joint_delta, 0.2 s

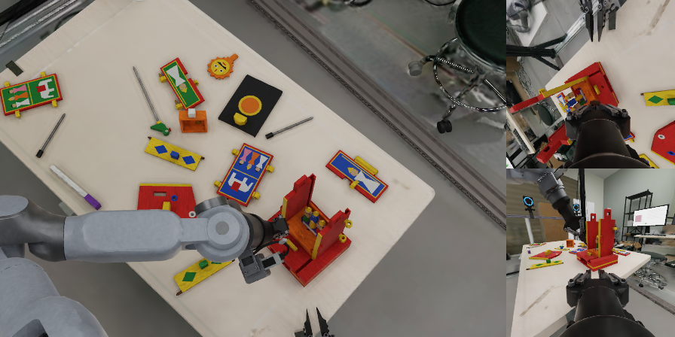R joints -59 64 -23 85 17 13 -12, 378 114 43, 55 81 -21, 83 -56 -1, 20. L joints 58 -33 0 -114 50 17 55, 444 268 88, 50 -5 -86, -79 40 -48, 0. Camera 106 -6 1335, 28 31 -91, 74 -67 0

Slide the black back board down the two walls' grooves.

R500500500500500500500499 L509572496525511410463500
